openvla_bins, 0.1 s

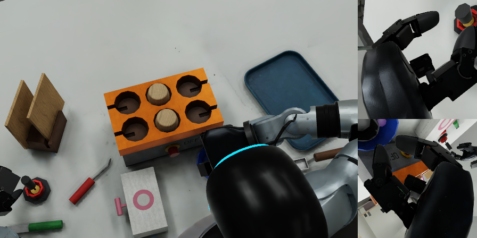R 83 83 929, -15 7 99, -84 52 -17, 17, tips 13 74 130, 13 95 130, -36 41 63. L -331 128 877, 51 -2 86, 60 73 -33, 35, tips 3 -66 131, 3 -106 131, -41 -45 60. Camera 950, 0 -43 -90

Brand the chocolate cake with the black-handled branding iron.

128 128 128 128 128 128 63 128 128 128 128 128 128 128 128 128 130 128 131 128 128 128 112 128 128 128 128 128 128 128 128 128
